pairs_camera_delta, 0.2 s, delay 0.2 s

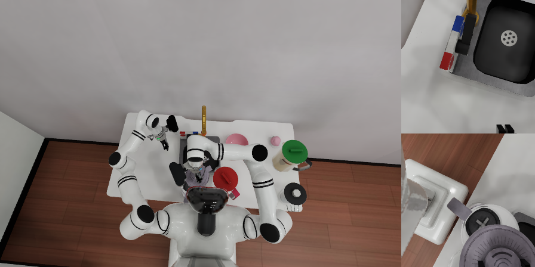R -22 198 1007, -1 42 91, -44 -81 37, 50. L -194 68 1215, 8 39 92, 30 87 -40, 4. Camera 1345, 0 -42 -91

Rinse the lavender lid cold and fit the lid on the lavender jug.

R: position x=-28 y=+18 z=+10 rotation rx=+0.0 ry=-0.3 rz=+0.0 grip=-40 | L: position x=+0 y=+0 z=+0 rotation rx=+0.1 ry=+0.0 rz=+0.0 grip=+1
